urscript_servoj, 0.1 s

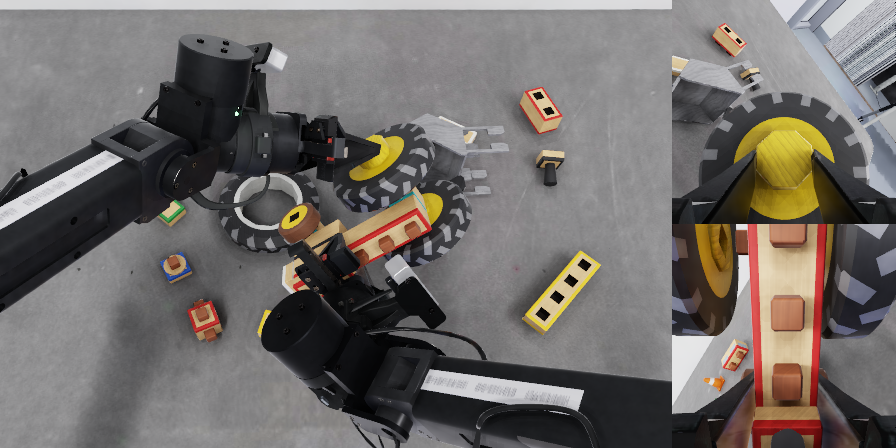R joints 63 100 53 6 56 90, 312 -11 129, 93 -1 -37, -31 -57 -76, 31. L joints -28 100 78 -8 38 -22, 383 -24 223, 29 -86 -41, -59 -50 63, 34. Camera -3 2 716, 51 0 -86, 1 -100 1
servoj([1.0924, 1.7418, 0.9217, 0.1046, 0.9702, 1.5785]) # right
rq_move(164) # right
servoj([-0.4925, 1.7530, 1.3581, -0.1483, 0.6652, -0.3868]) # left
rq_move(157) # left

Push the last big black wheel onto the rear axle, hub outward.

rq_move(255) # right
servoj([-0.4913, 1.7530, 1.3590, -0.1517, 0.6669, -0.3837]) # left
rq_move(255) # left
